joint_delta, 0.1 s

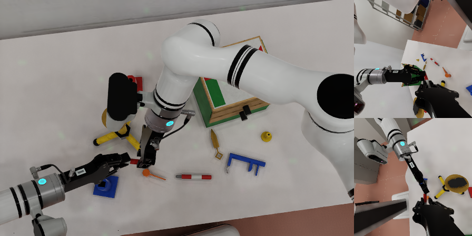R joints 87 102 36 37 119 -76 -221, 303 58 174, -28 37 -89, 92 -16 -36, 20. L joints -28 -71 157 72 2 46 32, 308 98 173, 21 -88 -43, -28 37 -89, 12. Camera 171 13 935, 25 -6 -97, -23 -97 0

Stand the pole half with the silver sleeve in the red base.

R505467507517508477506501 L500500500500500500500488
